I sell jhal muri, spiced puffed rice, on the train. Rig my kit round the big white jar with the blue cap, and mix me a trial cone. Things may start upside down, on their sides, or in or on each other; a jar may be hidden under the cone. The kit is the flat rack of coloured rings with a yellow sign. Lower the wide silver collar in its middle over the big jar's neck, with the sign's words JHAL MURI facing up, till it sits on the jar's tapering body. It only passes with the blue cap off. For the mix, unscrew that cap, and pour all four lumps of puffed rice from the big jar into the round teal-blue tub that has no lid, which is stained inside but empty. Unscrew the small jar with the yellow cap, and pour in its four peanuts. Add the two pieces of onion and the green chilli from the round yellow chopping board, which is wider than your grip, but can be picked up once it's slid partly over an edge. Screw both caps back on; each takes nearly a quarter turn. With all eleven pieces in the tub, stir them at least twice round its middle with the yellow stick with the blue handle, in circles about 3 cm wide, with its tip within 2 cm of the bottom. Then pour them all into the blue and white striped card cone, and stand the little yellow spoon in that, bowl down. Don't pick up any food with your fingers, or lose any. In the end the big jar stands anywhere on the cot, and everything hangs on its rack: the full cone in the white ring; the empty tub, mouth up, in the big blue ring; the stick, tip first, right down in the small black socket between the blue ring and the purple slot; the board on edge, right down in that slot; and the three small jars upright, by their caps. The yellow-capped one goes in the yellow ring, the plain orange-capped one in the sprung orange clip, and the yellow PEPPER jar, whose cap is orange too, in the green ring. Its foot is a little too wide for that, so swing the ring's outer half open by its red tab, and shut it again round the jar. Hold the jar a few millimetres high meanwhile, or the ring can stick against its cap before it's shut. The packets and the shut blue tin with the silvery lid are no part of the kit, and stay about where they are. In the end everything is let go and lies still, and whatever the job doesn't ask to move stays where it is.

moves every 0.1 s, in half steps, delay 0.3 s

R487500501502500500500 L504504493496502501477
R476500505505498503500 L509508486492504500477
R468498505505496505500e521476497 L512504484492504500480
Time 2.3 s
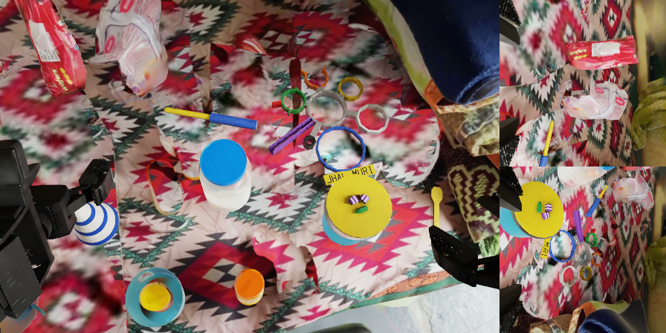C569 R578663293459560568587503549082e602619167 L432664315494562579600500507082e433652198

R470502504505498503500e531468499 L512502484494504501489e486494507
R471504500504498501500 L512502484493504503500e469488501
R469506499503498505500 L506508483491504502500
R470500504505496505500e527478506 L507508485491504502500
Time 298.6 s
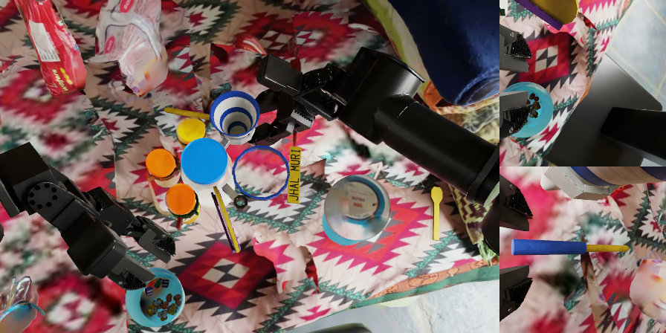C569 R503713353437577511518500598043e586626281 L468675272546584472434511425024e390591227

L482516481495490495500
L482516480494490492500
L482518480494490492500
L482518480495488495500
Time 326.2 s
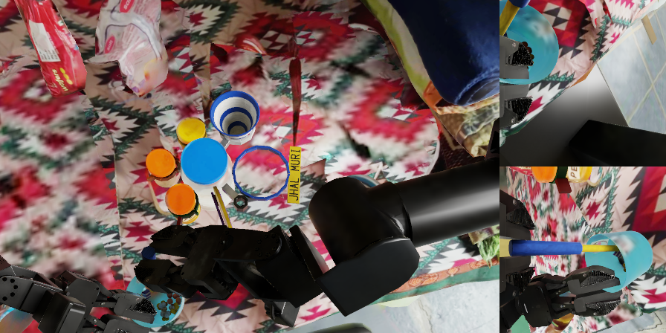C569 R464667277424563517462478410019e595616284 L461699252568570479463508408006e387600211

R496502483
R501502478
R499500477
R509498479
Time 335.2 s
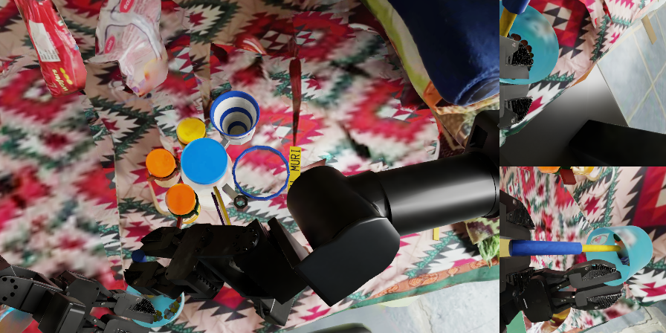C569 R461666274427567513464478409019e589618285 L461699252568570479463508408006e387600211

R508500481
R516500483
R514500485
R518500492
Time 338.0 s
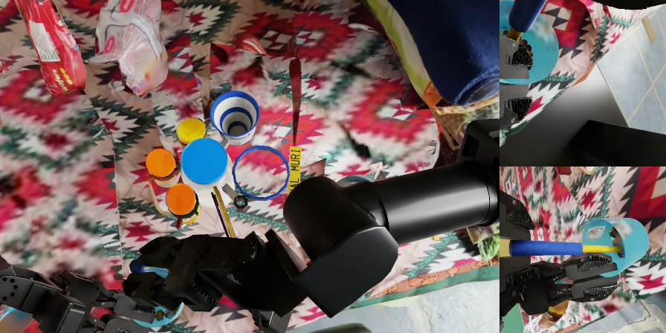C569 R461667272428568513463478410018e589620284 L461699252568570479463508408006e387600211

R512500494
R513500497
R515502499
R512502501
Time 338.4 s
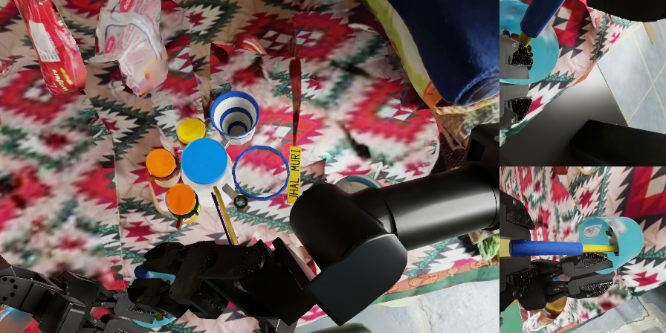C569 R464667269427568513463478410018e591620283 L461699252568570479463508408006e387600211

R512502501
R508500500
R503500503
R498500508
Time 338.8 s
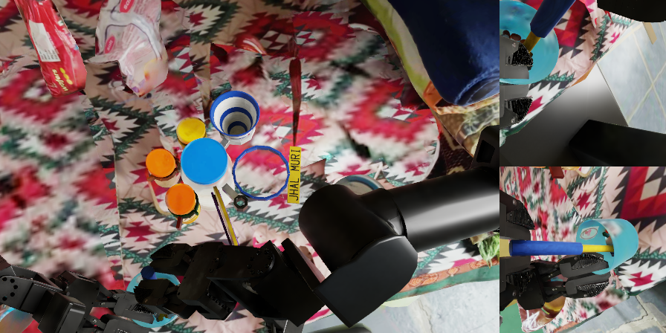C569 R466667269427568513463478410018e593620283 L461699252568570479463508408006e387600211

R497500512
R497500514
R495500513
R495498511
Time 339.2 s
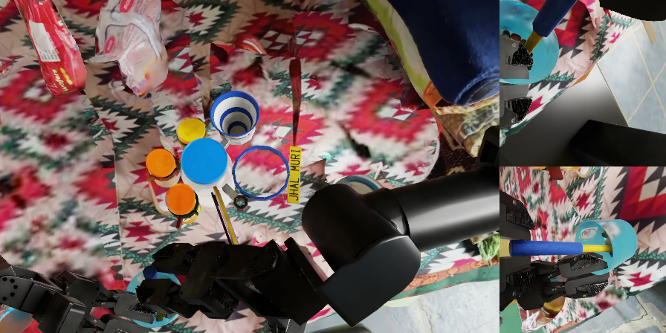C569 R466667270427568513463478410018e594620283 L461699252568570479463508408006e387600211

R495498511
R495498513
R497498512
R500498508
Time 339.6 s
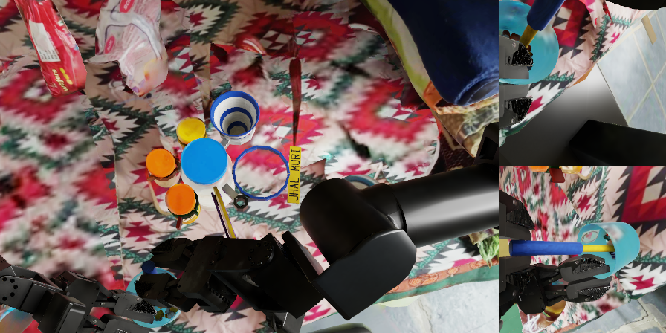C569 R465667272427568513463478410018e593619283 L461699252568570479463508408006e387600211

hold
hold
hold
hold
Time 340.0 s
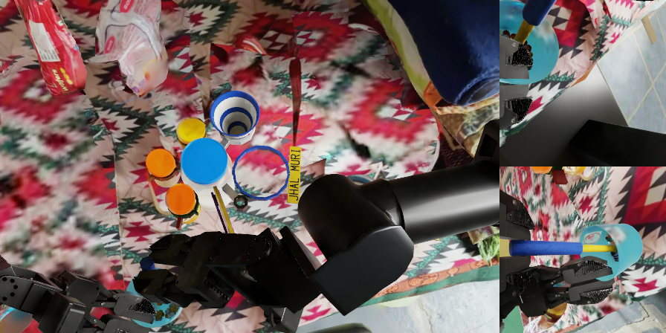C569 R465667273427568513463478410018e593618284 L461699252568570479463508408006e387600211

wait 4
R504454511
R508408520
R511380535505498503490
R519386535505496503490
R533394536505492503490
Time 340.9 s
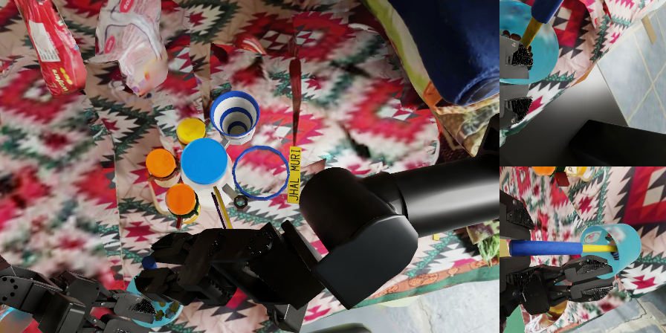C569 R466659274428569512463477410018e594614285 L461699252568570479463508408006e387600211

R543396536505486503490e542438503
R554400541508484502490e548440495
R558402544508484502490
R563408547510484502490
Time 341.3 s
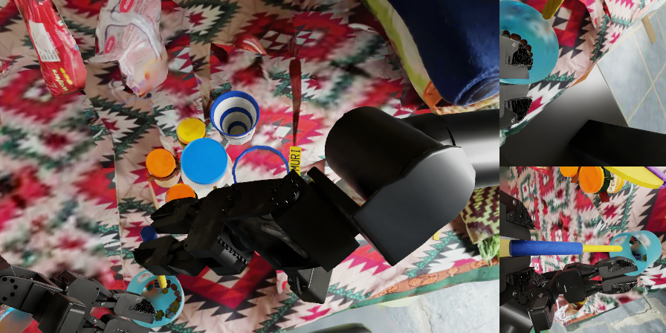C569 R473638280427568507470478407018e600601289 L461699252568570479463508408006e387600211

R564412545510482502490
R547444537508486502490
R529470527505492503490
R523488515502492500490
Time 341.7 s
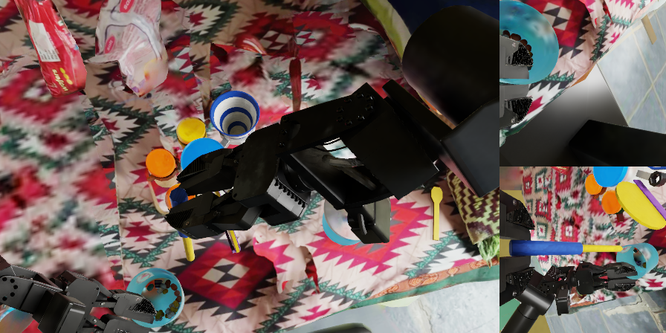C569 R484622286426567501482481404018e608591287 L461699252568570479463508408006e387600211

R523488515502492500490
R523488515502492500490
R523488515502492500490
R516492512502494500490
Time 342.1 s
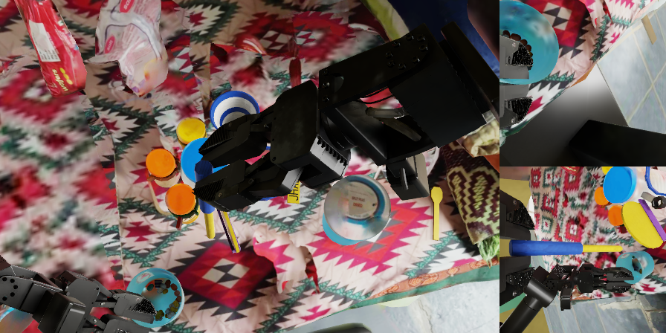C569 R491615291425566496491484402018e613587284 L461699252568570479463508408006e387600211

R518496512502492500490
R522500513502488500490
R525500518502488500490
R523500515502486500490
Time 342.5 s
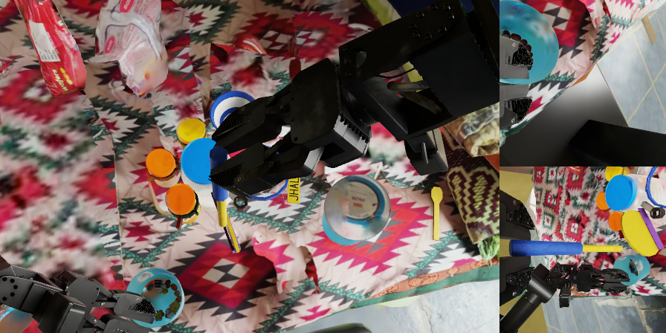C569 R495613293425566493496486401018e614586283 L461699252568570479463508408006e387600211

R523502515504486501490
R516502510502492500490
R515502507502486500490
R518502512505476503490
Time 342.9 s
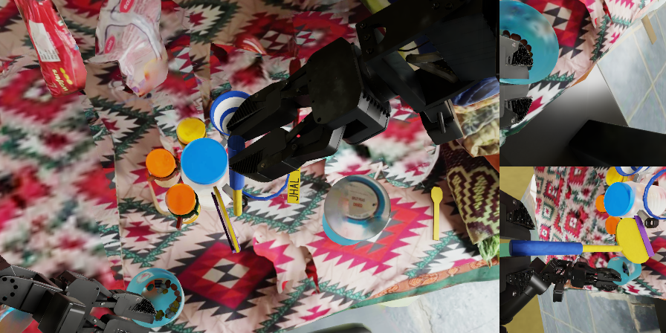C569 R500613297426566487507488401018e617587281 L461699252568570479463508408006e387600211

R519504517505476503490
R508518510504474501490
R498528508506470501490
R493524503504476501490
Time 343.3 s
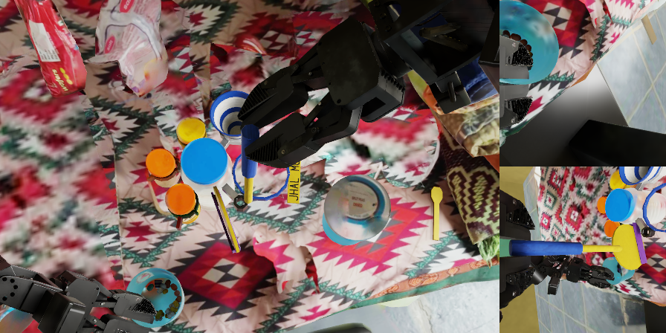C569 R504613300427565479521492403019e618587280 L461699252568570479463508408006e387600211

R492526500502484500490
R488528499502486500490
R488530497502486500490
R490528498502488500490
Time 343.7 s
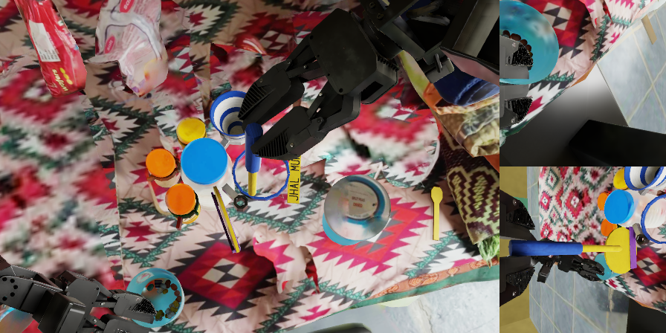C569 R504616301431566471536496407019e617589281 L461699252568570479463508408006e387600211

R490526498500490500490
R490524498500490500490
R495518497500492500490
R497516497
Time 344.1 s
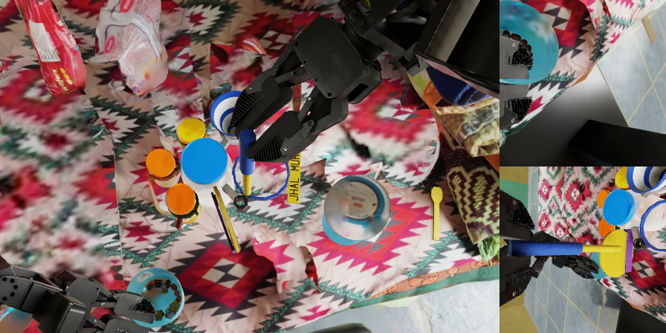C569 R502621302434567466545498411019e615591282 L461699252568570479463508408006e387600211

R494516499500496500490
R492518498
R495518497500496500490
R497516497502496500490
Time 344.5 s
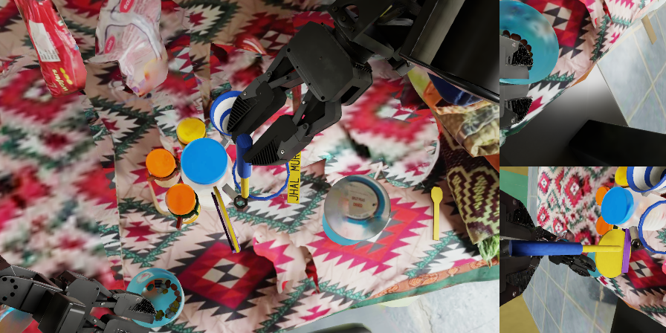C569 R501624301435567464548498412019e614592283 L461699252568570479463508408006e387600211

R497514497
R495514497500496500490
R495514497
R497514497500496500490
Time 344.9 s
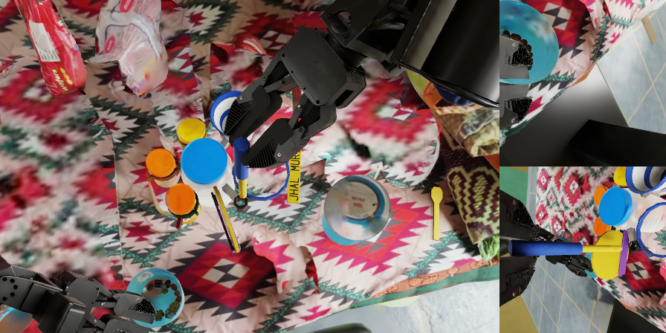C569 R500627301436567463550499413019e613593283 L461699252568570479463508408006e387600211

R497512497
R495512497500496500490
R495514497
R497514497500496502490
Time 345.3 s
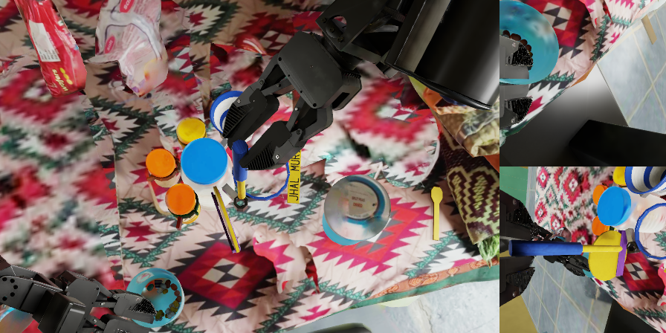C569 R500629301437567462551500414019e612594283 L461699252568570479463508408006e387600211

R497514497
R497514497500496500490
R497510497
R497506497
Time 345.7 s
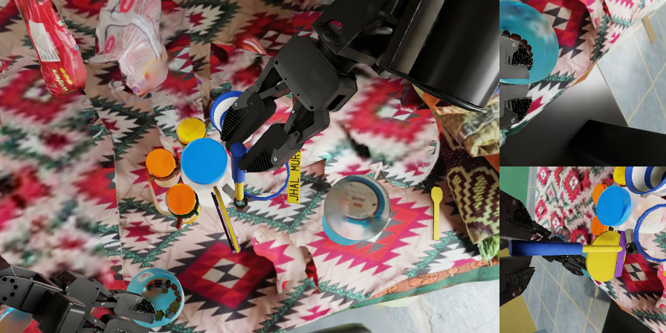C569 R499631301437567461553500415019e611595284 L461699252568570479463508408006e387600211

R498504498
R498504498
R498502498
R498502498
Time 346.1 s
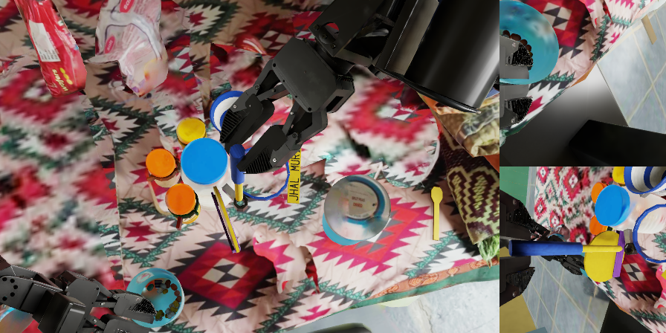C569 R499632301438567460554500416019e611595284 L461699252568570479463508408006e387600211

R498504498
R498504498
R498502498
hold
R498502498
R498504498
R498504498
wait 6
R500504500
R500508498
R500510498500500498490
R500508500
R500506500
R500508500502498498490
R500510500
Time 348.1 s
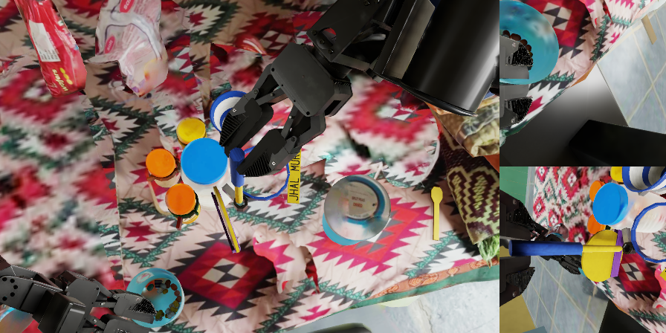C569 R499633301438567460555500416019e611596284 L461699252568570479463508408006e387600211

R500506498
R500506498
R502508500
R502510500
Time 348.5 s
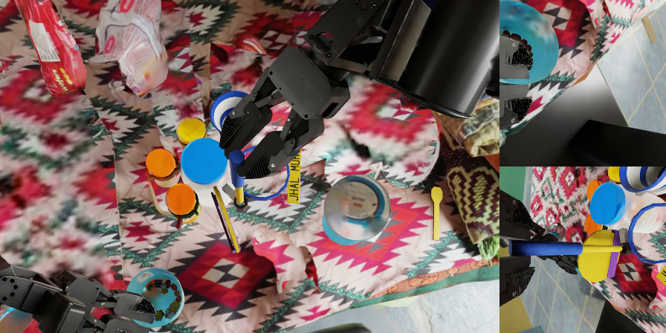C569 R499635301439568460555501417019e611596284 L461699252568570479463508408006e387600211

R502510500
R502512500
R502510502
R502510502
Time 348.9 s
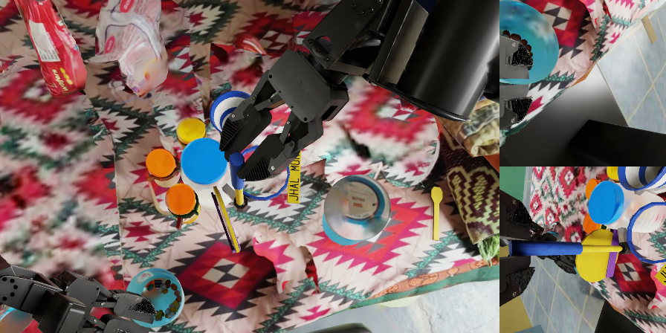C569 R499637301439568460556501417019e611597284 L461699252568570479463508408006e387600211

R500510500
R500510500
R500510498
R500510498
